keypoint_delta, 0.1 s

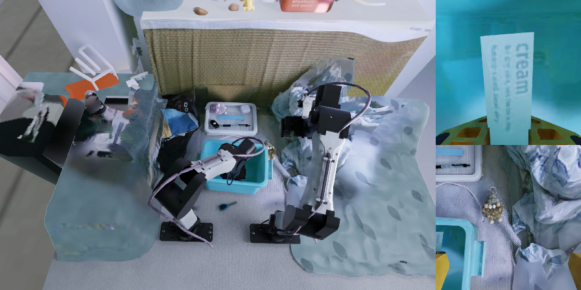R 274 673 457, 1 87 49, 100 0 -3, 94. L 60 939 409, 5 98 18, 99 -3 -11, 20. Camera 994, 0 86 51, 100 0 0

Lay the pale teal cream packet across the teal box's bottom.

R500500500 L502517500490501495499500494
